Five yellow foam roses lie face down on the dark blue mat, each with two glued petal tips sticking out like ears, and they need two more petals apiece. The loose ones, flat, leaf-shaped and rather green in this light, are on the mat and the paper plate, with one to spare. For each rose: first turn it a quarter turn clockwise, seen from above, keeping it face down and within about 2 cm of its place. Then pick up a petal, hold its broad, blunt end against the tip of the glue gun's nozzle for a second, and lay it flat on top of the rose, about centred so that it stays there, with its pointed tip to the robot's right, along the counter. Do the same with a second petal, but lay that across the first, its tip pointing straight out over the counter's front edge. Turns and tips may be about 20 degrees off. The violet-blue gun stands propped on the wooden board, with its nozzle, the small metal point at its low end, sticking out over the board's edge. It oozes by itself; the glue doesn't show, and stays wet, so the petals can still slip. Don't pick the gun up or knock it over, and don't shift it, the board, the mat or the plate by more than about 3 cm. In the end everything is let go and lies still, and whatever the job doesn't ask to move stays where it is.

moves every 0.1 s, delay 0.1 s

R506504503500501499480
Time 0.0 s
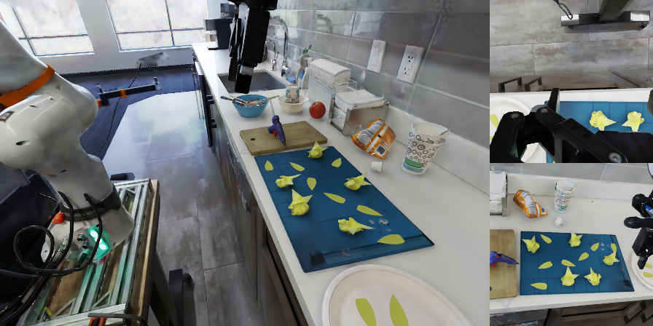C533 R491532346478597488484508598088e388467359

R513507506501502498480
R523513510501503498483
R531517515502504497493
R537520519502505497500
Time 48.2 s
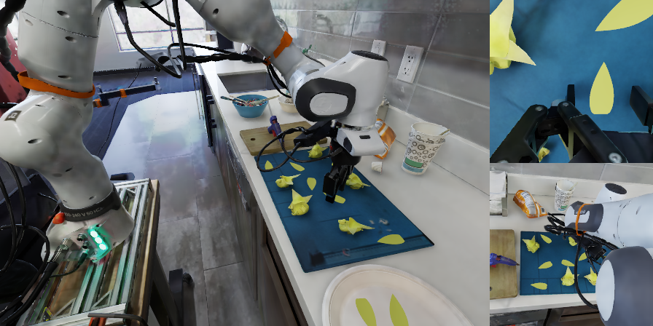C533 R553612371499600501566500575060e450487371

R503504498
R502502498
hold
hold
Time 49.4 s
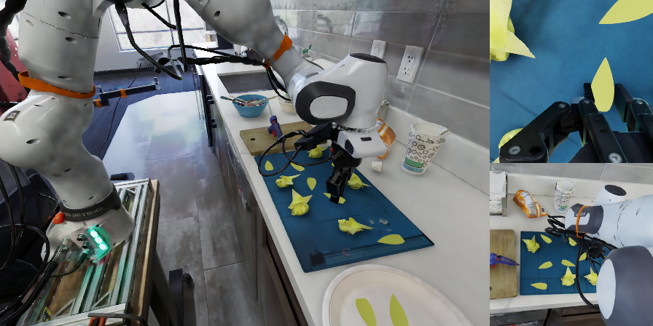C533 R554613370501600500564500577026e451488370

R500500500500500500500
hold
hold
R500500499500500500514
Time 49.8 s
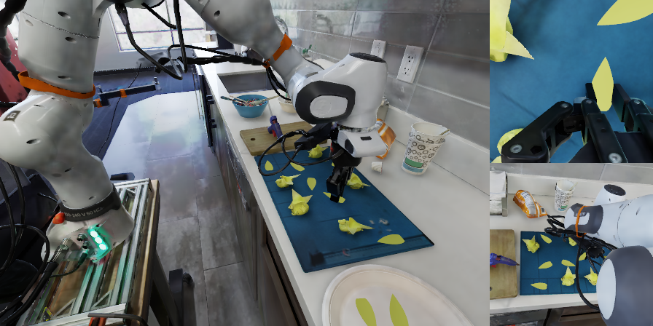C533 R554613370501600500564500577024e451488371

R500500499500500500476
R500500499500500500476
R500500499500500500472
R500500499500500500476
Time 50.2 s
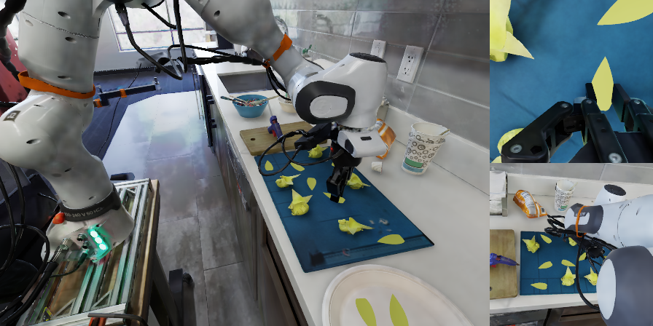C533 R554613370501600500564500577024e451488370

R500500499500500500476
R500500500500500500476
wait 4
R500492500
R500484500
R499473501500498501490
R498462503500497501490
R492462508500489502490
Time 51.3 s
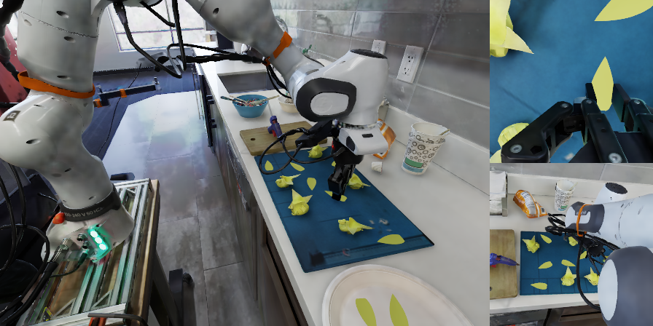C533 R555610370502600500564499577024e450487370

R487465514500481502490
R483474520500475502490
R479482524499473502490
R476489526499472503490
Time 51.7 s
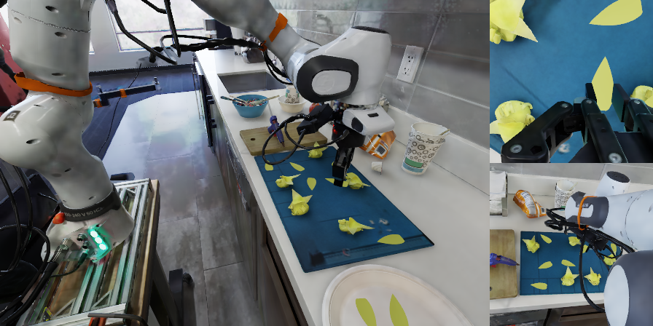C533 R555601374503600500550498587024e446484370

R474492526499471503490
R474494525499471503490
R475494524499471502490
R475494524499471502490
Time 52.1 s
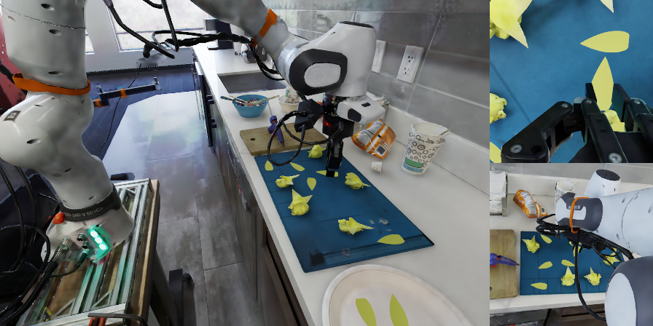C533 R550600382502600500523499597024e443482371

R476495524499471501490
R476495524500471501490
R477495524500471501490
R478495524499471500490
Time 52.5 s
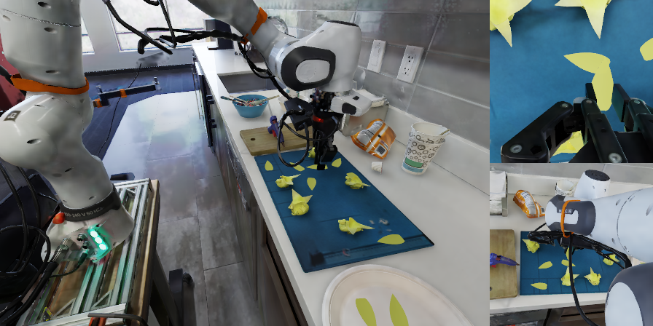C533 R545600390500600501494499600024e440480371

R479495524499471500490
R480495524499471500490
R480496524500471499490
R481496523500471499490
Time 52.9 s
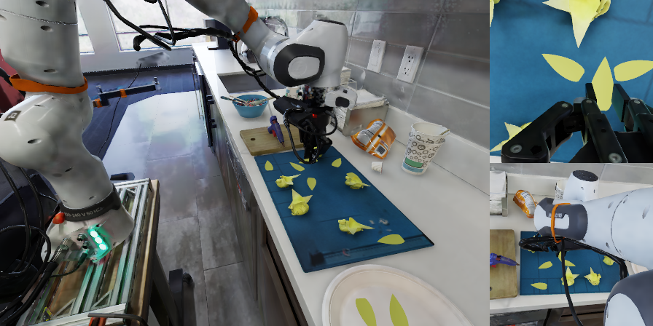C533 R541600398499600500465499594024e438479372

R481496523500471499490
R481496523499471499490
R481495524499471499490
R481496524499471499490
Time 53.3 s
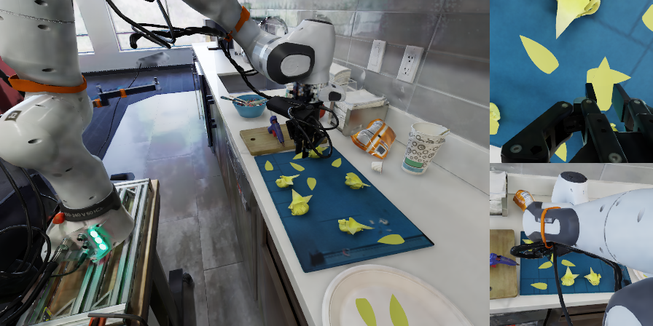C533 R536600406499600501439499580024e436478373

R481496524500472499490
R482497523500472499490
R482498523500471499490
R483501522499471499490
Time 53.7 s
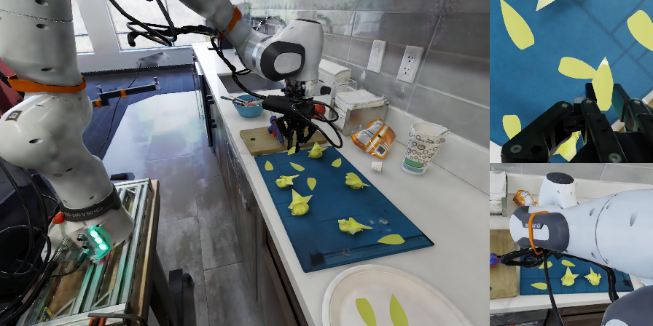C533 R532600415499600501419499559024e435477375

R484503522499471499490
R486508520499472499490
R489512517500472499490
R493518512500480499490
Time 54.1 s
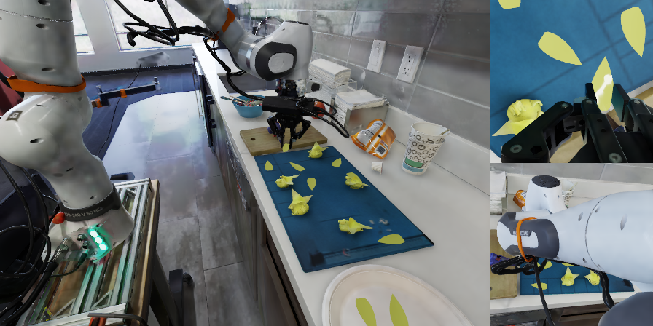C533 R527602422499600500406499533024e435477376

R497522507500488499490
R500523504500494499490
R502518503
R502514505
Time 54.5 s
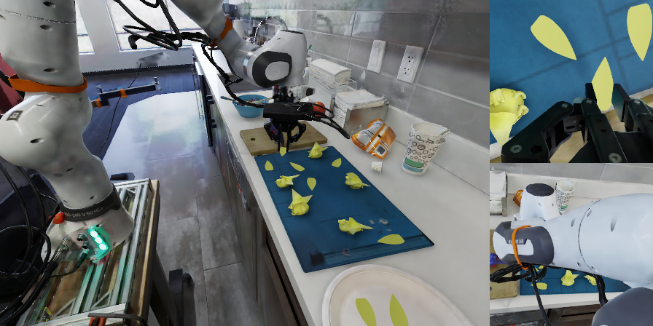C533 R525607424500600500402500521024e436478377

R503510506
R503509507
R503508508
R504506509
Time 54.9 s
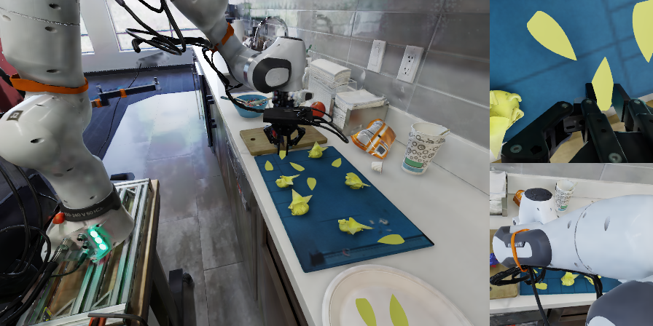C533 R525610425500600501402500520024e438480377

R505504511
R506502510
R506501508
R506501506
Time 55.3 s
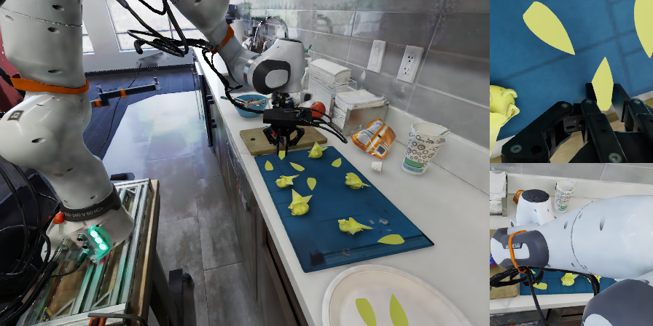C533 R525611427500600501402500519024e439480378

R506501504
R505501504
R505501504
R504501503
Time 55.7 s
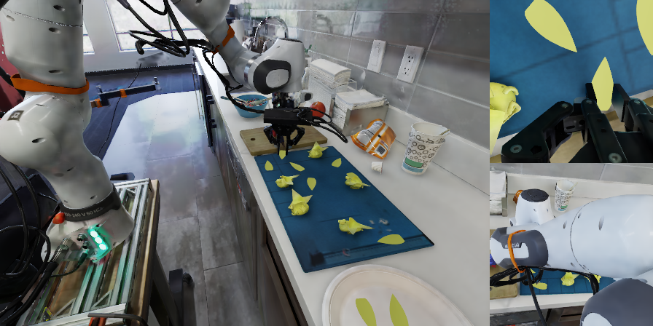C533 R526611427500600501402500519024e439481378

R503501502
hold
hold
hold
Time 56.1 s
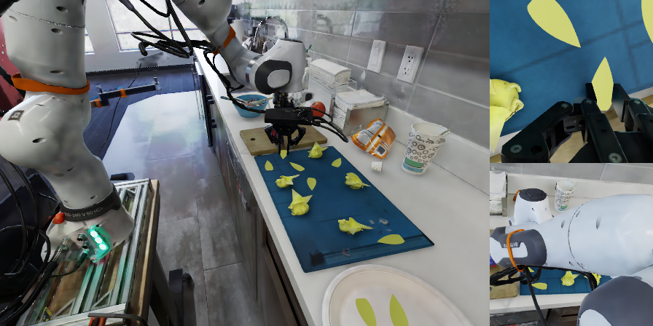C533 R527612428500600501402500520024e440481379

hold
R499499499
R499499499
R499499499
R499499499
R499499499
R499499499
R499499499
R499499499
R499499499
hold
hold
R499499500
R499499501
R499499502
R499499502
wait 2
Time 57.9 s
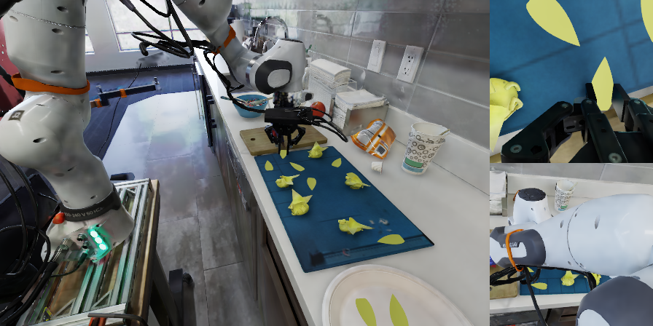C533 R527612429500600500402500520024e440481379

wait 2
R501497500
R501495500
R502494501
R502493501500500499490
R502493501
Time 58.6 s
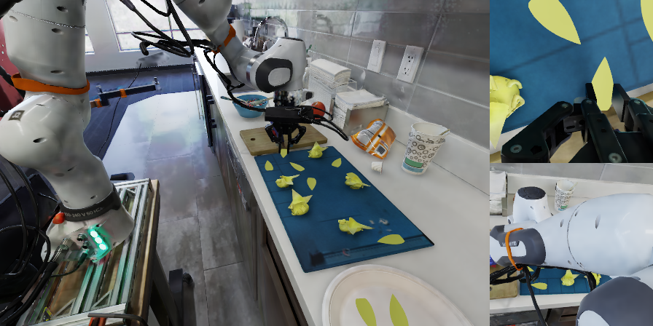C533 R527611429500600500402500520024e440481379

R502494501501500498490
R501496500
R500497500
hold
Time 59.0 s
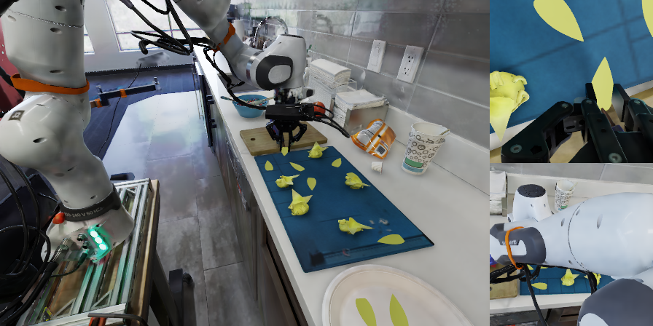C533 R528609429501600500402501520024e439481379

hold
hold
hold
hold
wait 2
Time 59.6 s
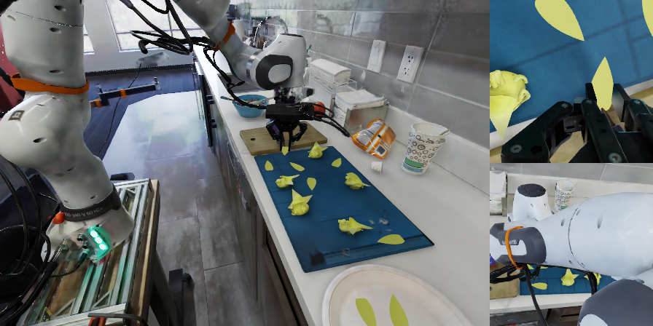C533 R528608429502600500402501520024e439481379

hold
hold
hold
hold
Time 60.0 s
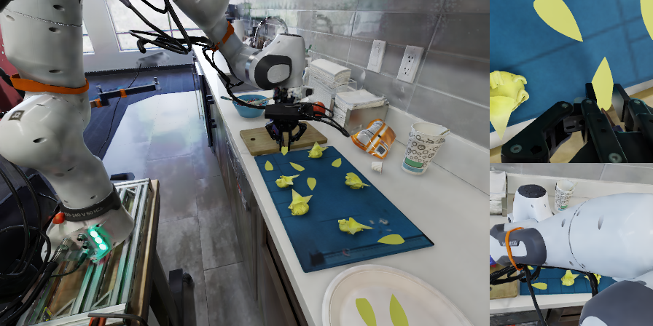C533 R528609429502600501402502520024e439480379

hold
hold
hold
R499503500500500501490
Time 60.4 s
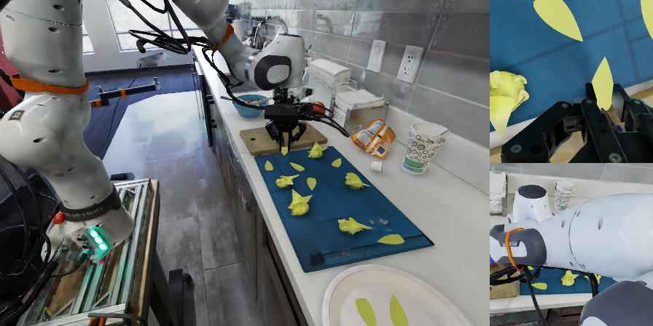C533 R528609429502600501402502520024e439480379

R498505500
R497507496500500502490
R496508493
R497505490
R498502488
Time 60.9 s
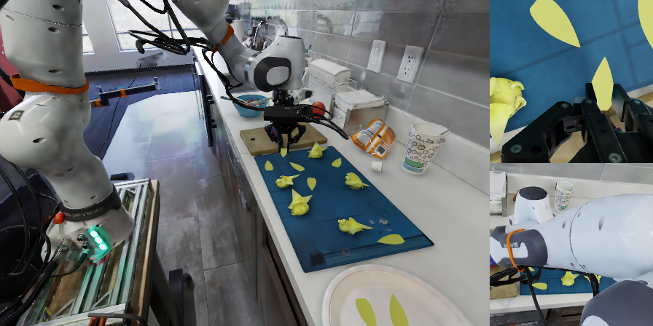C533 R527610427501600500402501520024e439480378

R498491488
R497481489500499501490
R501471489500502501490
R503465488500506502490
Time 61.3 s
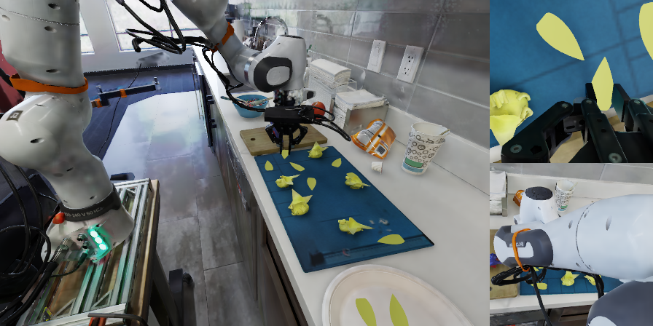C533 R528608424502600500402502522024e437479377

R511470482500512503490
R519478477500517503490
R527488475501520503490
R531496474501522504490
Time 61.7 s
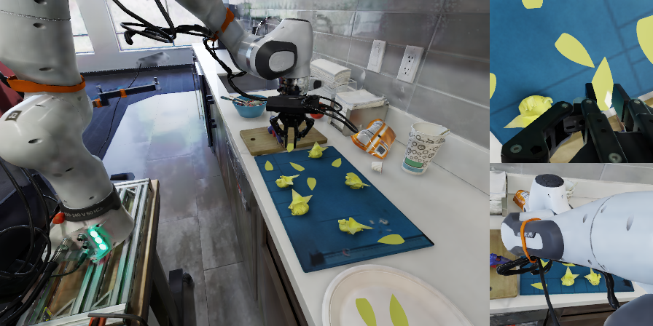C533 R531599417503600500405503532024e434477375

R533500476501522504490
R535504478501522504490
R536506480501522504490
R537507480502523504490
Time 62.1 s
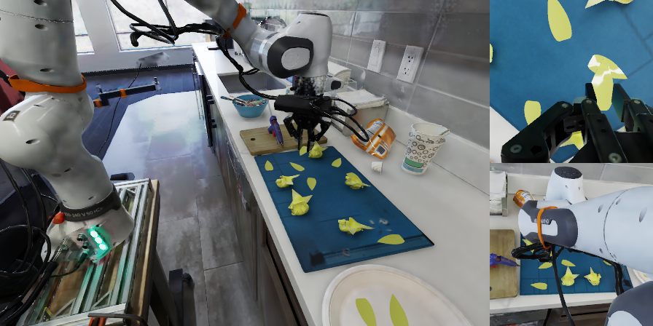C533 R540597407504600499415504552024e437478373

R538507480502523504490
R538506479502522504490
R538506479501522504490
R538506479501522504490
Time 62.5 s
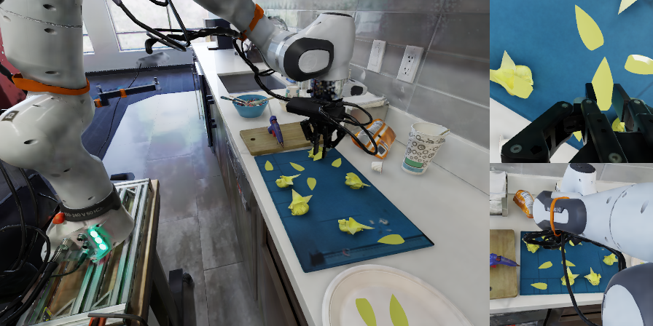C533 R550597398504600499429503570024e442481372

R538507480501522504490
R538507480502522504490
R537509480502522504490
R535510482502521504490
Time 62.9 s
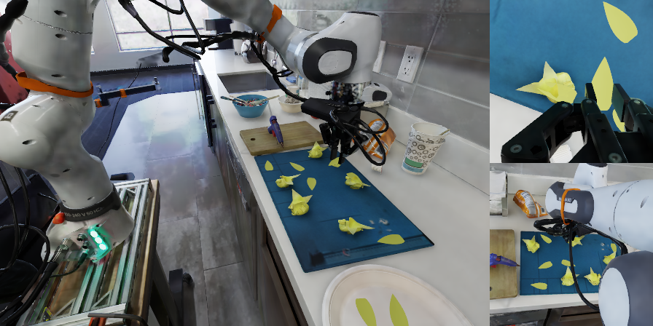C533 R560596390504600499446503584024e448486371

R528510489501516504490
R524512493501515504490
R520513497501514504490
R517513497501514503490
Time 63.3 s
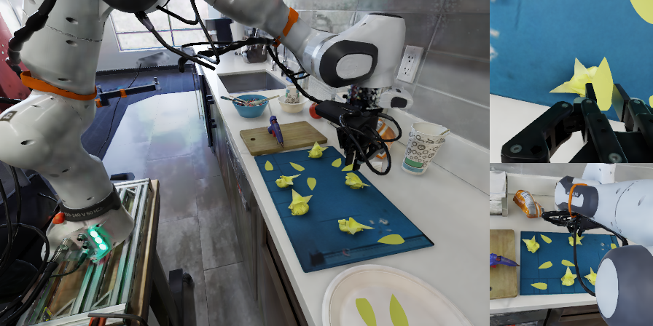C533 R567597383503600499462502592024e453490371

R513512499501510503490
R509514502501509503490
R506515504502508504490
R505516505502507504490
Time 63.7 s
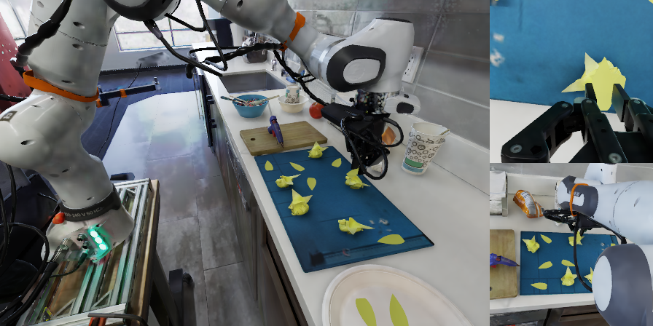C533 R570599381503600499472502596024e456493371

R504516505501507503490
R504516505501505503490
R503516506501503503490
R504513506501502502490
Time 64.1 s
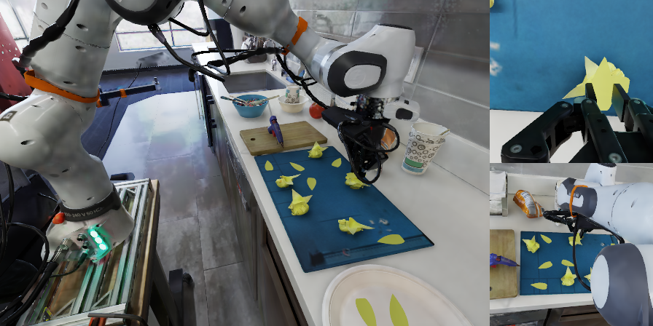C533 R570602381502600499477501597024e457494371

R505511506
R505509506
R505508506
R505508506
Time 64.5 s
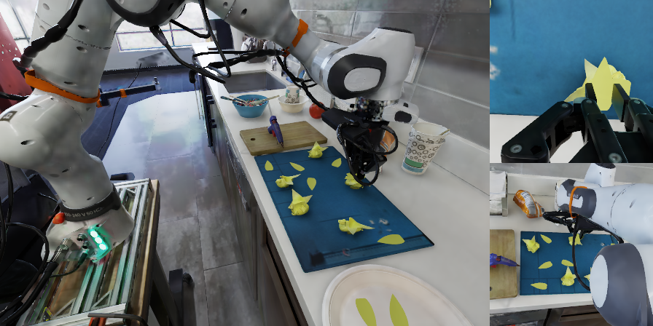C533 R570603381501600499478501598024e458495371

R505508506
R505507506
R503505504
R502502502
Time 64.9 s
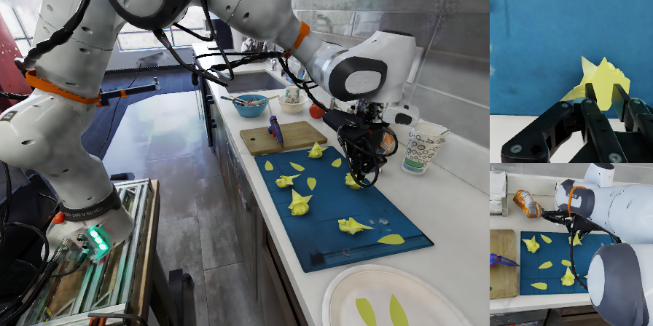C533 R571605382501600500479500598024e459496371

R500500500
R498498499
R497498499
R497498500
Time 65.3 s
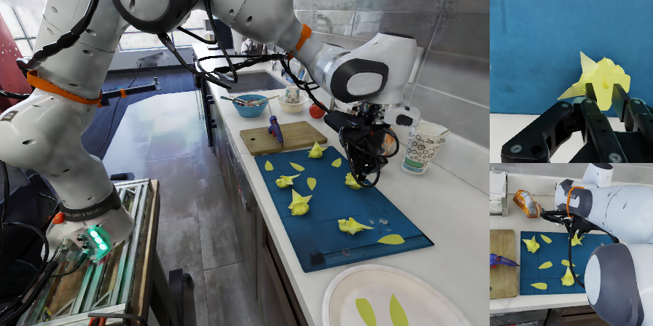C533 R572606383501600500479500598024e460498372

R497499500
R498499500
R498499500
R498499500
R498499500
R498499500
R498499500
R498499500
R498499500
R498499500
R498499500
R498499500
R498499500
R498500500
hold
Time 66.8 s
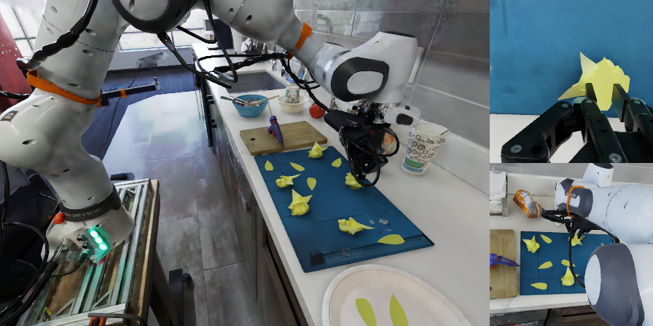C533 R572605383500600500479500598024e459497372

hold
hold
hold
hold
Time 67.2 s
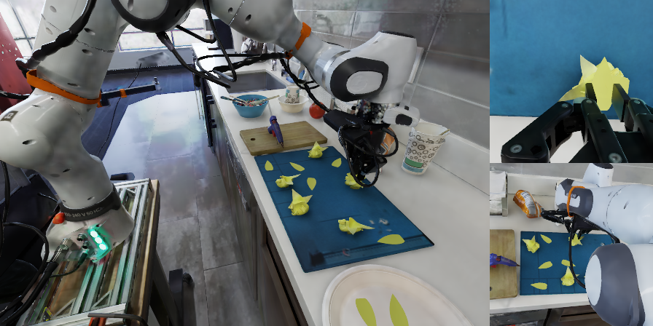C533 R571605383500600500479500598024e459497372

hold
R501500500500500500540
R501500500500500500540
R501500500500500500540
R501500500500500500535
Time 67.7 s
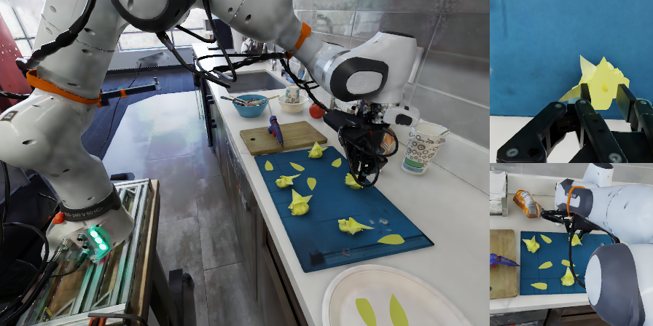C533 R571605383500600500479500598038e459497372

R501500500500500500526
R501500500500500500517
R501500500500500500508
hold
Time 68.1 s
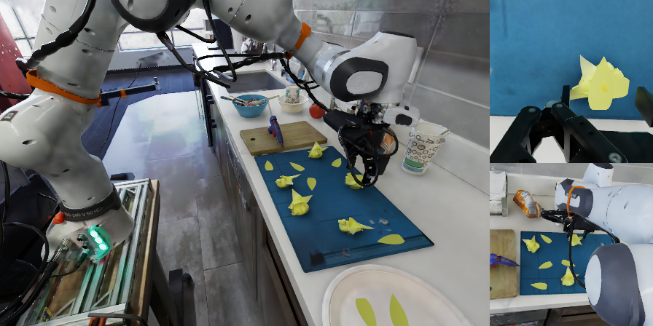C533 R571605383500600500479500598069e459497372

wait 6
R501493500500497500500
R501486500500494500500
R498481495500486500500
R495478489500479500500
R490482479500475500500
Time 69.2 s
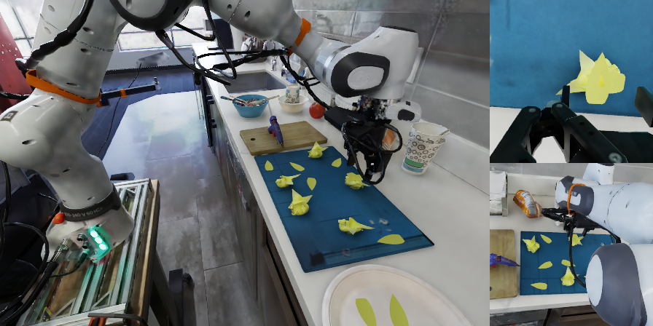C533 R572602383501600501472500596069e458496371

R486487471499472500500
R482494466498471501500
R479498465498471501500
R478500466498470500500
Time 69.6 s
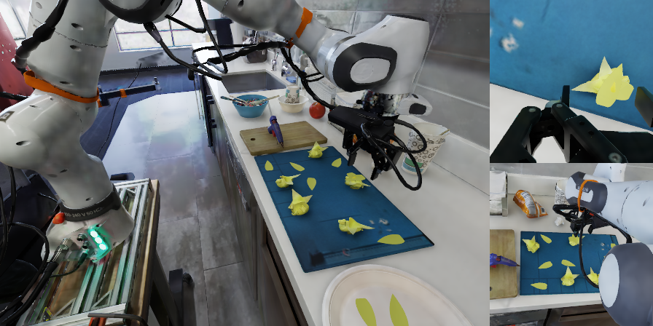C533 R570598376500600502448499585069e456493367

R478501467498470500500
R479501467498470499500
R481501467498470498500
R482501466498470498500
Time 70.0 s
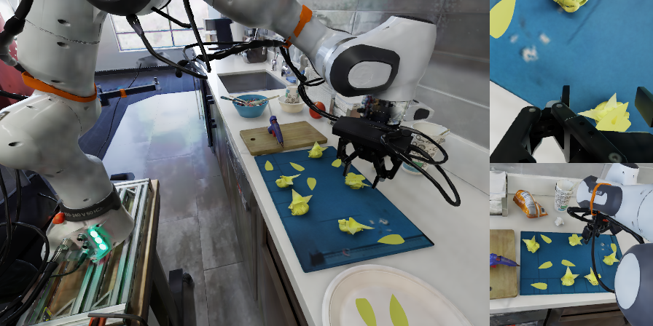C533 R565598367498600502426497567069e453490363

R482501466498470497500
R483502467498470497500
R483502467498470497500
R484502469498470497500
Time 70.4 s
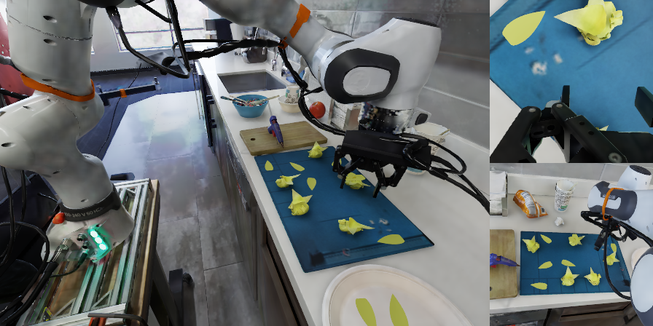C533 R560598357498600502409497542069e450487359

R486501472498471497500
R489501479498478497500
R491501482498479497500
R492501485498480497500
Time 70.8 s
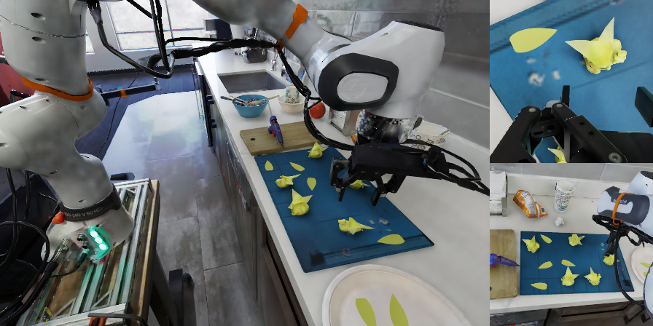C533 R557599350498600502402498518069e448485356

R493501486498481498500
R494502486498481498500
R495502486498481497500
R495502486498481497500
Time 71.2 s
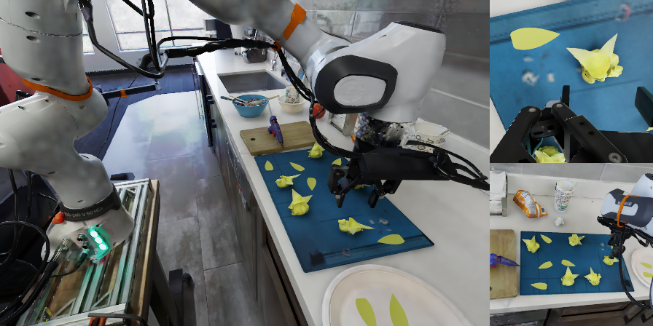C533 R555599347498600503400498500069e447485355

R496502489497485497500
R497504491497482497500
R498506493498477497500
R499505495498482498500
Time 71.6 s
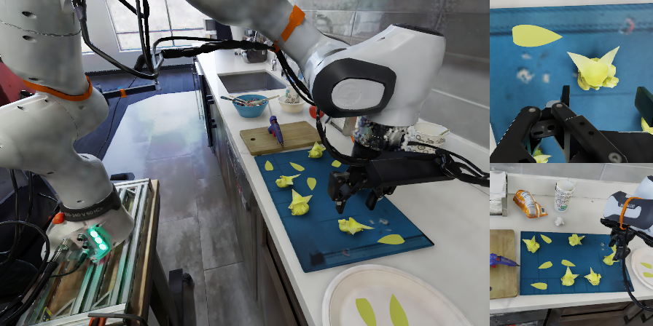C533 R554600345498600502401498483069e446484354

R500504494498488498500
R501503495498494498500
R501502495498496498500
R501502495498497498500
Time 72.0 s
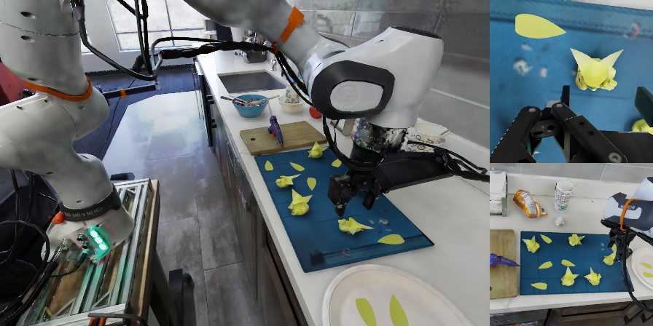C533 R553600345498600502404499473069e446484353

R501502495498498498500
R501502496498499498500
R500502497
hold
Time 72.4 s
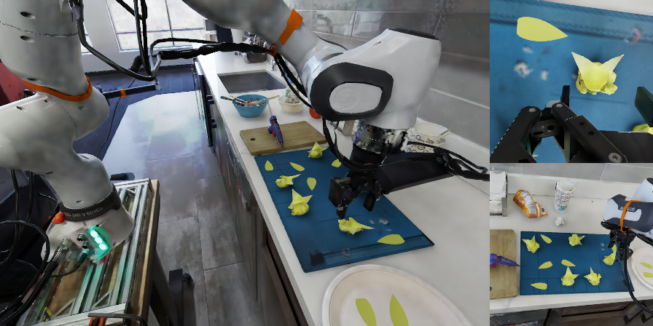C533 R554601344499600501404499471069e446484353

hold
hold
R500498500
hold
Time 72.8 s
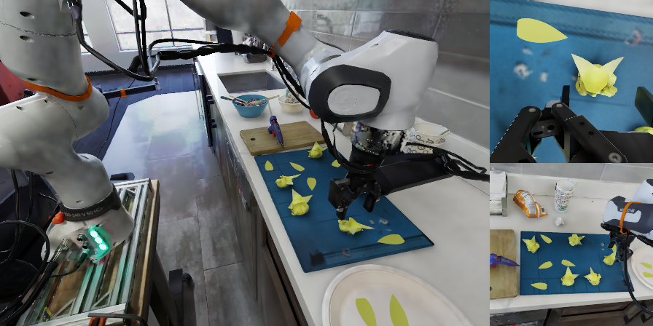C533 R554601343500600500404500470069e446484353

hold
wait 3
R500506500
R500512501
R500519501
